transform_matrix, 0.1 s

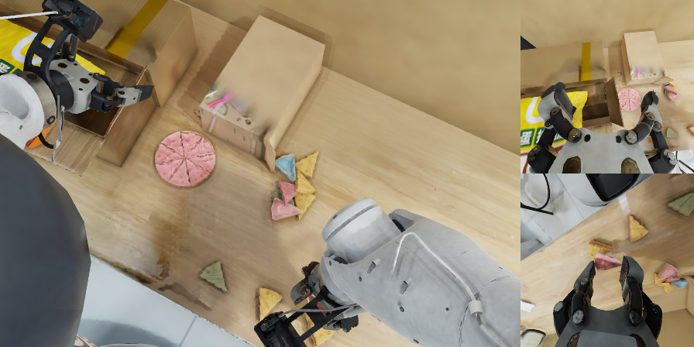R 321 -156 74, -18 10 -98, 44 90 1, 45. L 465 253 215, 82 -10 -56, -12 -99 0, 120. Camera 154 -152 965, 33 18 -93, 48 -88 0
right matrix: -0.878 0.444 -0.178 0.321 0.434 0.896 0.096 -0.156 0.202 0.007 -0.979 0.074; gripper: 0.045
left matrix: 0.553 -0.118 0.824 0.465 -0.064 -0.993 -0.099 0.253 0.830 0.002 -0.557 0.215; gripper: 0.120

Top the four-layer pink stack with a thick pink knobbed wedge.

right matrix: -0.900 0.395 -0.184 0.318 0.387 0.919 0.077 -0.161 0.199 -0.002 -0.980 0.073; gripper: 0.034
